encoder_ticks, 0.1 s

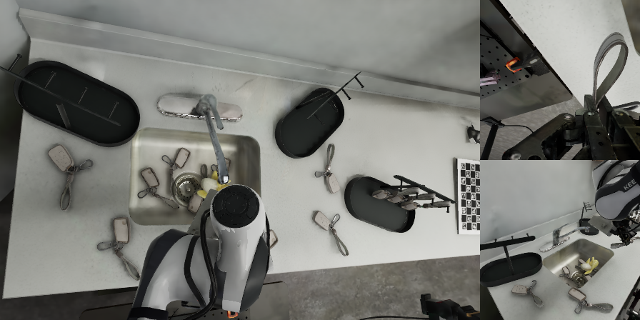R joints 107 39 -104 -149 15 120 103, 342 -82 299, -30 -38 -87, 85 -52 -6, 9. Camera 441 204 1018, 15 -36 -92, -4 -93 36
3263,2488,860,352,2215,3412,3223,9

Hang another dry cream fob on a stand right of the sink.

3143,2548,876,319,2217,3568,3308,0
